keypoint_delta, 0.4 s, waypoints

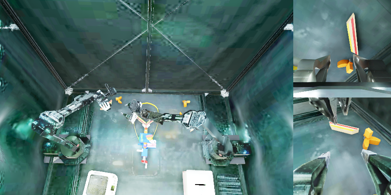R -126 1161 478, -87 34 36, 38 -1 92, 51. L -245 1155 521, 28 94 20, -54 -1 84, 43. Camera 1231, 2 90 44, 100 -2 0

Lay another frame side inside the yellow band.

R500504500498501496502501504 L466501495483497511511495522
